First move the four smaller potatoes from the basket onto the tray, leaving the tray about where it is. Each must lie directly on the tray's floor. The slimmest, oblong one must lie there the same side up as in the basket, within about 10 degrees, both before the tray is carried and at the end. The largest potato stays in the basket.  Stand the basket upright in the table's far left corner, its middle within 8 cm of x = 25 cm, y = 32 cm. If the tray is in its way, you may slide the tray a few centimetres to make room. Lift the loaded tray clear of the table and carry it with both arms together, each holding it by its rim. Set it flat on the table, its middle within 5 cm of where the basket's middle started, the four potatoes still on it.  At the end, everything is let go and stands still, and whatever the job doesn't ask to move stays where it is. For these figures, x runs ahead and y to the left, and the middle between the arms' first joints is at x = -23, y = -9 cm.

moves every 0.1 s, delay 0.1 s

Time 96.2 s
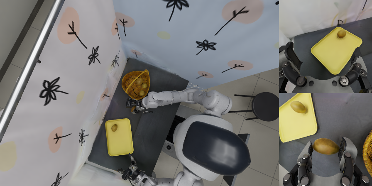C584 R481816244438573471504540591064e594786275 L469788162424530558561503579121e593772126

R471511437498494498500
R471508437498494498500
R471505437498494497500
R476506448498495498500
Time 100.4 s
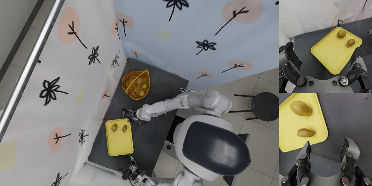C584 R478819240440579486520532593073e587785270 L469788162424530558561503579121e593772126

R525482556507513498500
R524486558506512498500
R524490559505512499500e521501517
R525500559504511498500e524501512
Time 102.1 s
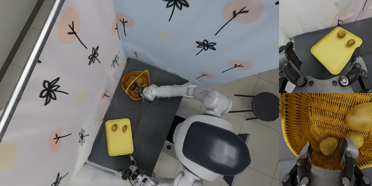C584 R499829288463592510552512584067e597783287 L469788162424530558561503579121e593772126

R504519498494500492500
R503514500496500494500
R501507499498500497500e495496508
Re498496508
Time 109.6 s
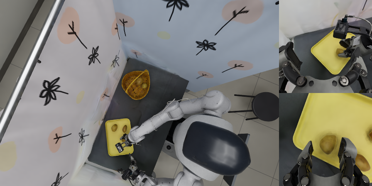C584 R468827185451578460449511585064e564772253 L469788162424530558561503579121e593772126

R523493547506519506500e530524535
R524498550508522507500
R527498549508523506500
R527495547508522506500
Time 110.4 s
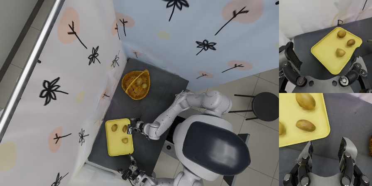C584 R483819226429568517509484598064e583784267 L469788162424530558561503579121e593772126

R520491561508521502500
R518490563508518501500e526507496
R518490565509516499500e529508488
R523495562507515495500
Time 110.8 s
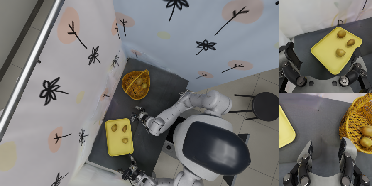C584 R490814253436561546537472588064e592787267 L469788162424530558561503579121e593772126

R523495562506513491500
R524496563506512489500e519503471
R525505561503510486500e513501475
R526513560500508483500
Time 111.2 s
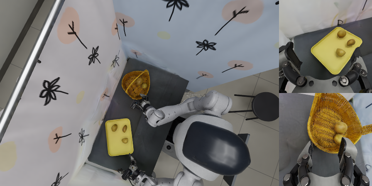C584 R498812279453562563546456577064e600788259 L469788162424530558561503579121e593772126

R520520554493506483500
R513525546488505483500e480495482
R506521531488505488500e475494479
R501517515488505493500
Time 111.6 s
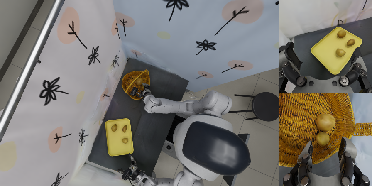C584 R506820300474577559539453579064e596787254 L469788162424530558561503579121e593772126

R499509505493502496500
R500502503e495498495
hold
hold
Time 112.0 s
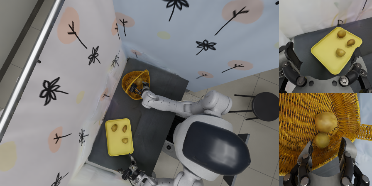C584 R505823302479583553539458582064e591786251 L469788162424530558561503579121e593772126

hold
hold
R502510502499500497500
R503519502497499494500
R503523503497499492500
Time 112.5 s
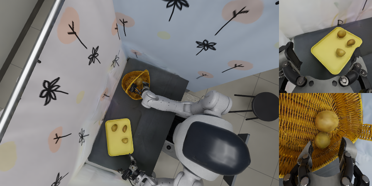C584 R506826302482584551537458583064e590786251 L469788162424530558561503579121e593772126

R503523504497500491500e486495495
R502519502498500492500e486494492
R500515498497500495500
R499508499
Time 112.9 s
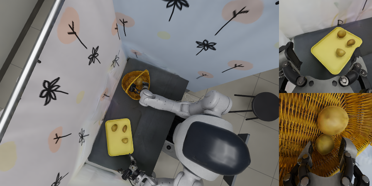C584 R508836303492588548531457585064e586784250 L469788162424530558561503579121e593772126

R499502501
hold
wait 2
R500500500500500500494
R500500500500500500494
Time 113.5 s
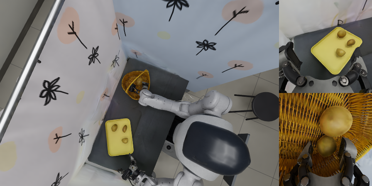C584 R508836303492588547531457585063e585784250 L469788162424530558561503579121e593772126

R500500500500500500488
R500500500500500500488
R500500500500500500488
R500500500500500500488
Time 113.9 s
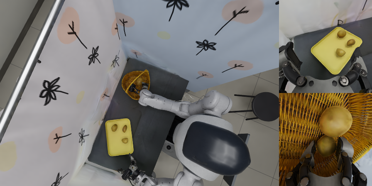C584 R508836303492588547531457585049e585784250 L469788162424530558561503579121e593772126

R500500499500500500488
R500500499500500500494
R500500500500500500494
R499496500500500501494
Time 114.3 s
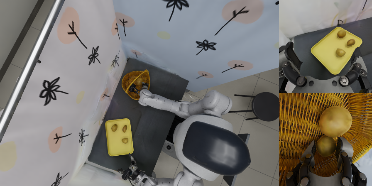C584 R507836303492588547531457585049e585784250 L469788162424530558561503579121e593772126

R499491499501499501504
R498487499502495503500
R497486499502492504500
R497487499503489506500e519504492
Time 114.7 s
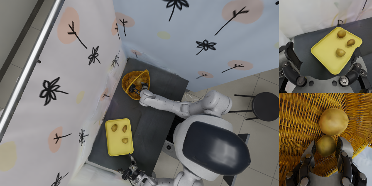C584 R506832302486587548527457586049e588785249 L469788162424530558561503579121e593772126

R496487498503486508500e525505492
R498489493503484508500
R498489493504483508500
R497488490504484507500
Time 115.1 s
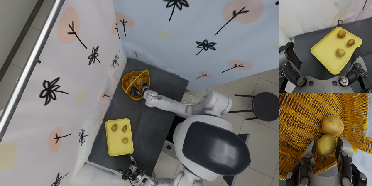C584 R504827301467582546514456589049e596787248 L469788162424530558561503579121e593772126

R495487488504484506500
R489480475505481505500
R485475466506478504500
R478474454506476503500
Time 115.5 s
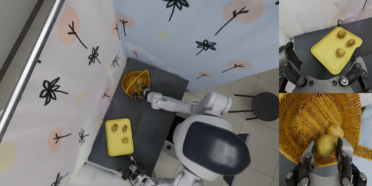C584 R499819290447575538490450586049e605788250 L469788162424530558561503579121e593772126

R475475448506476502500
R472482442506476502500
R470487442506476503500
R471498441507476502500
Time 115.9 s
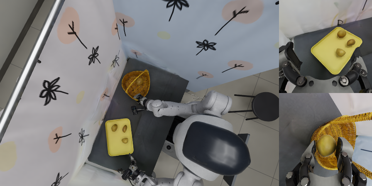C584 R490812270435572525467444576049e605788252 L469788162424530558561503579121e593772126

R471503442507476502500
R471509441506476502500
R472512443506477502500
R473514443507477501500
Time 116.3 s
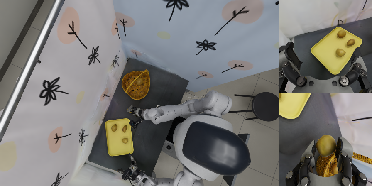C584 R478815245427568506445437555049e598788256 L469788162424530558561503579121e593772126

R472514443507477500500
R471511442506477499500
R471508441506477498500
R472505441507478495500
